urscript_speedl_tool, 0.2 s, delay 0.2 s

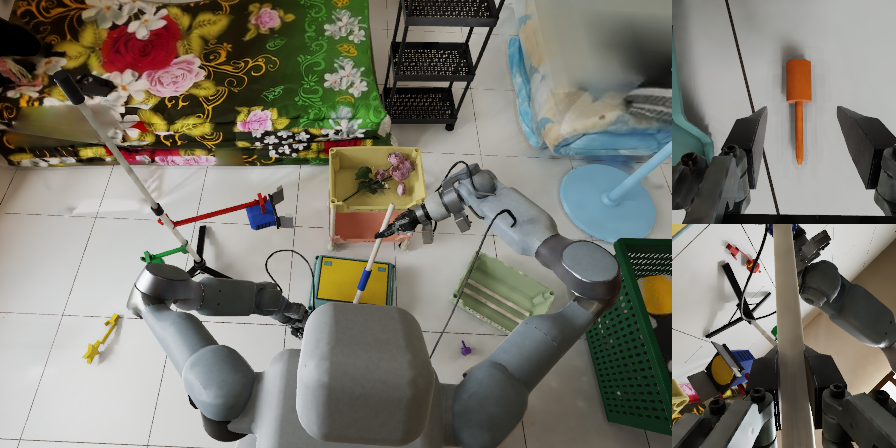R 143 1063 508, -82 54 -21, -22 -63 -75, 15. L -39 1461 322, 48 87 -15, -28 0 -96, 46. Camera 1535, 2 89 45, 100 -2 0

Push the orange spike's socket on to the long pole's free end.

speedl(in_tool([0.000, 0.000, 0.000, 0.00, 0.00, 0.00]), a=5) # right
rq_move(255) # right
speedl(in_tool([-0.006, 0.003, 0.079, 0.00, 0.00, 0.00]), a=5) # left
rq_move(138) # left
